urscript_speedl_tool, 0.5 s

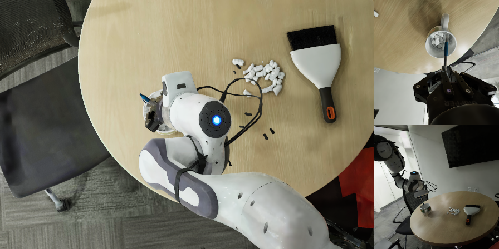R -99 1222 251, -41 87 26, -54 0 -84, 14. Camera 1402, -1 99 16, 100 1 0

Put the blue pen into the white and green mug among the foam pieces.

speedl(in_tool([-0.012, -0.001, 0.016, -0.01, -0.07, -0.05]), a=5)
rq_move(255)
